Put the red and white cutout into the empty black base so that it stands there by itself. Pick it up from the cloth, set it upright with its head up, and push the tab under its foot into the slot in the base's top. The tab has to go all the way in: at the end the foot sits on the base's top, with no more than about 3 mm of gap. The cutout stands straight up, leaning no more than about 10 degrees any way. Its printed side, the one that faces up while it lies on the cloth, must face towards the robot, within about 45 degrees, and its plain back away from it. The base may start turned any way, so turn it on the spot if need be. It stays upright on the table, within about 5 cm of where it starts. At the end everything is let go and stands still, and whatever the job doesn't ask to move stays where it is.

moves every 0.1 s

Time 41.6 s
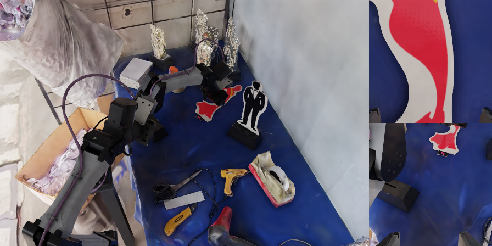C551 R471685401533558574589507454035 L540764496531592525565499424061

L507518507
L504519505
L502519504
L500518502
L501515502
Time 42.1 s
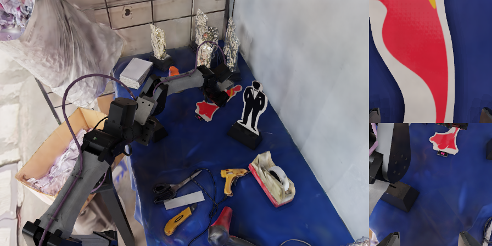C551 R471685401533558574589507454035 L542767497531592525565499424061

L501515502
L500517502
L500518502
L499519501
L498519500
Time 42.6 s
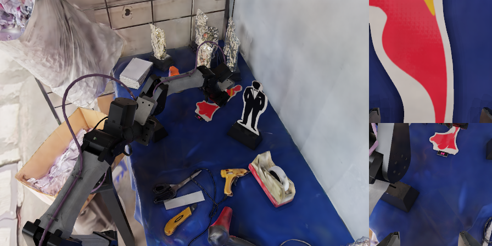C551 R471685401533558574589507454035 L543767497532591526565499424061

L498519500
L497518500
L498517500
L498517500
L498515500
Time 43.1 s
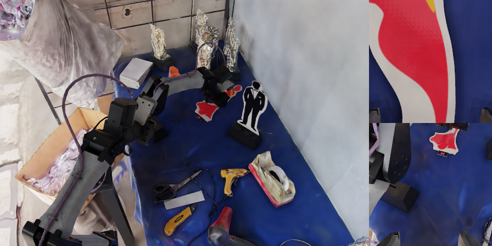C551 R471685401533558574589507454035 L542770497531591525564499424061

L498512500
L499505501
L499502500
L498502500
L498502500
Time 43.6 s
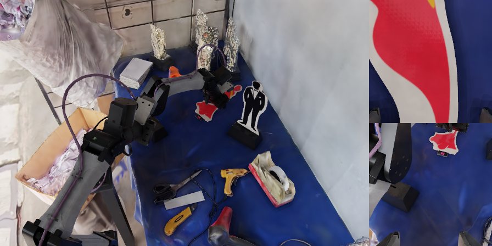C551 R471685401533558574589507454035 L543771497531591526564499423061

L498502499
L497502499
L497502499
L497502499
L498502499
L497502499
L497502499
L497502499500500501460
L497502499500500501460
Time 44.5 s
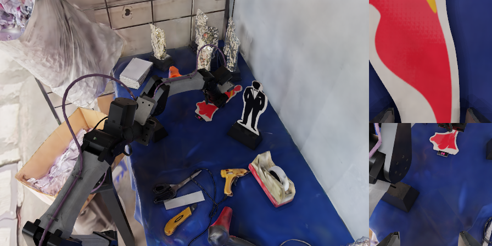C551 R471685401533558574589507454035 L543771498532591527564500423041

L497502499499500502460
L496502498499499502461
L497501498499499502461
L497502498499499502461
L497502498
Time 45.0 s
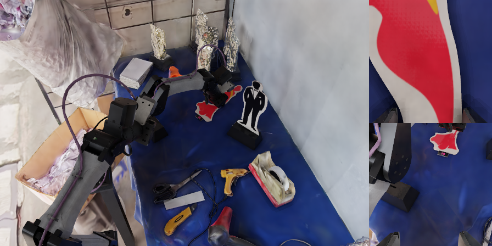C551 R471685401533558574589507454035 L543771498532591526564500423039

L497502498
L498501499
hold
hold
hold
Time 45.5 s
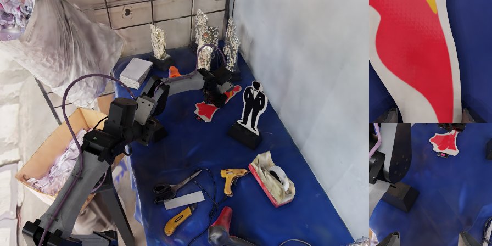C551 R471685401533558574589507454035 L542771497531592526564500423039

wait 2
L498491497
L495481495
L492470492500500498490
L490460489500500497490
L497444491501499490490
L507429494502498482490
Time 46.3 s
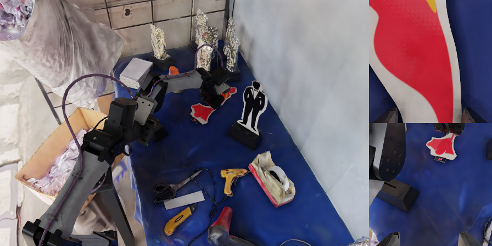C551 R471685401533558574589507454035 L536770493526594522566500424039

L517414497503498474490
L523418503506499474490
L527426510508500475490
L528422510509499472490
L524416505507499469490
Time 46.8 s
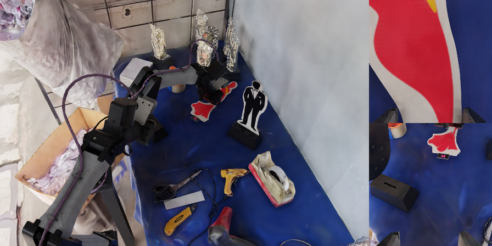C551 R471685401533558574589507454035 L536760490535591520568490427039

L522420505507500472490
L525421509509501474490
L526430512510501477490
L522425506509501474490
L519429505508501476490
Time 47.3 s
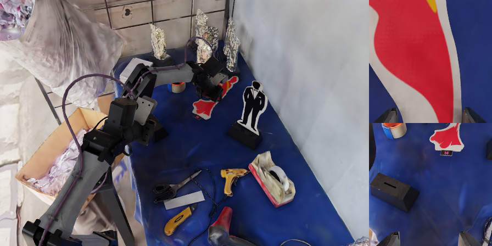C551 R471685401533558574589507454035 L537753489545587520568481429039

L518430506509501478490
L521431510510502479490
L519420505509502474490
L517424504509502476490
L516426504509502477490
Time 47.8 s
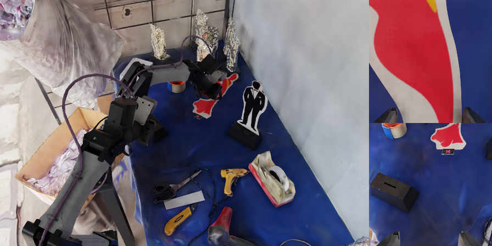C551 R471685401533558574589507454035 L537748488551584520567476430039

L519429508511502479490
L516420503510502474490
L514426502509502476490
L514428502509502477490
L518429507511502478490
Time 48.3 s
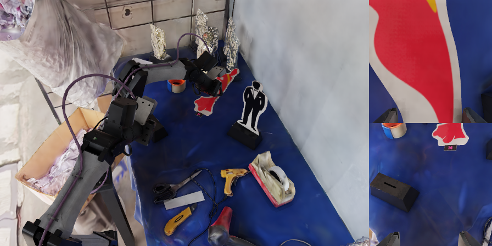C551 R471685401533558574589507454035 L538742487557580520566470431039

L514419500510503473490
L511424499509503476490
L511425501509503477490
L516427506511502478490
L512418499511503474490
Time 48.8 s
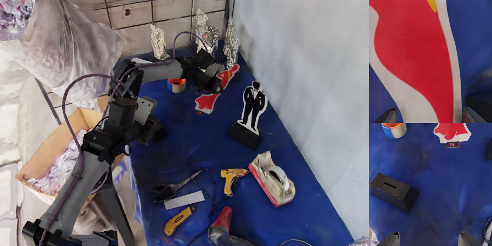C551 R471685401533558574589507454035 L537737486563575520564465431039

L510422498510503475490
L510424499510503477490
L514427504511503478490
L508417497511503473490
L507422497510503475490
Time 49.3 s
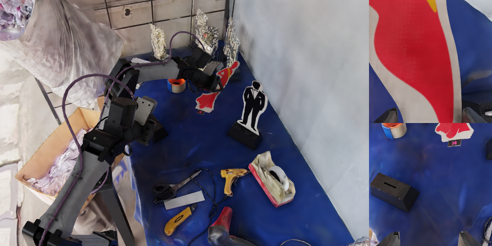C551 R471685401533558574589507454035 L536732484568571519561460432039

L507423497511503477490
L512425502512503478490
L506416495511504473490
L505421494511504475490
L505423496511504476490
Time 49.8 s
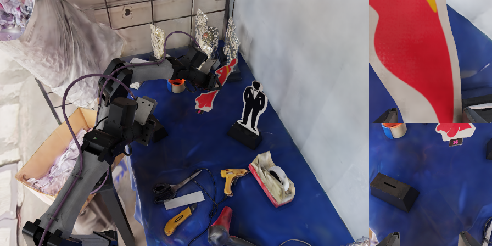C551 R471685401533558574589507454035 L535726482574565519558454432039

L509426501512504478490
L502418492512505473490
L501424491511504475490
L502424492511504477490
L508425498513504478490
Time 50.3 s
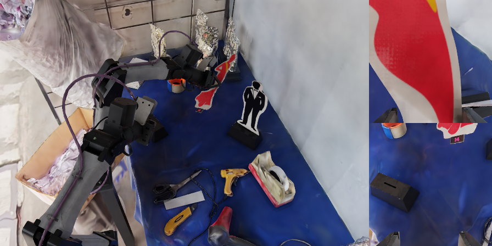C551 R471685401533558574589507454035 L534721480578559518554450432039

L501416490512505473490
L500420490512505474490
L500422492512505476490
L505425497513504478490
L496419488513505474490
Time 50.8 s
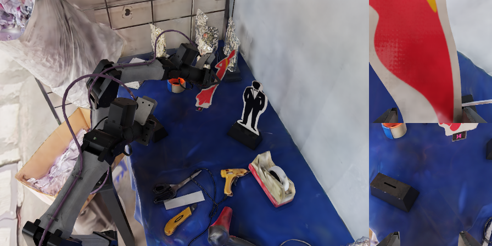C551 R471685401533558574589507454035 L533716478583553517549446432039

L495423487512505475490
L496425489512505476490
L502426495513504478490
L494420486513506474490
L493425485512506476490
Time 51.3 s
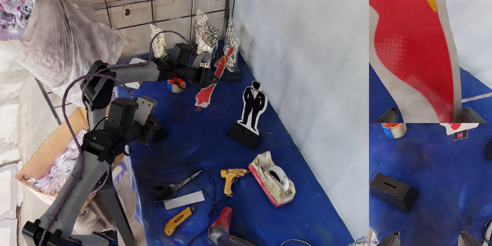C551 R471685401533558574589507454035 L530711475587547516544442432039

L494426487513505477490
L500428493514504478490
L490423482513506474490
L489429482513506476490
L491429484513506477490
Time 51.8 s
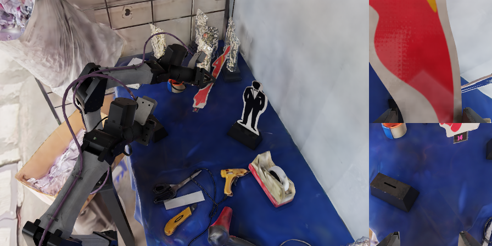C551 R471685401533558574589507454035 L527706471591540514538438431039

L498428491514505478490
L488423482514506474490
L487428482513506476490
L489429483513505477490
L486422479515507474490
